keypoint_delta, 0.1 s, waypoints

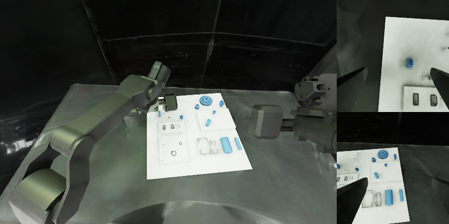R 249 271 194, 1 65 76, 100 0 -1, 86. L -68 463 358, -5 88 47, 99 -1 14, 86. Camera 551, 0 81 59, 100 1 0

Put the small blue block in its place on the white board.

R500500500496500500505500500 L525530506503505496494502493
